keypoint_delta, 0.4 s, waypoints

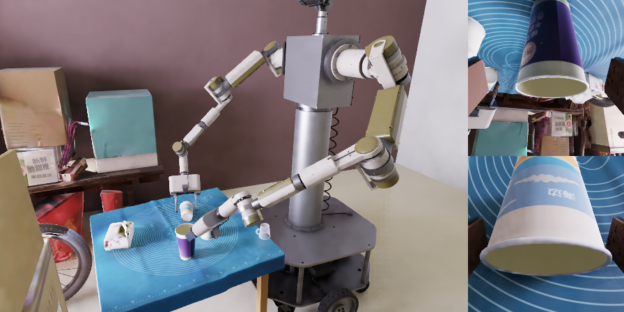R -230 751 1315, 13 70 -70, -98 0 -17, 84. L -130 646 964, -53 72 46, -65 1 -76, 84. Camera 783, 0 34 94, 100 0 0

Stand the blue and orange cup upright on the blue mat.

R500500501494501498506501501 L500500500497500496503500503
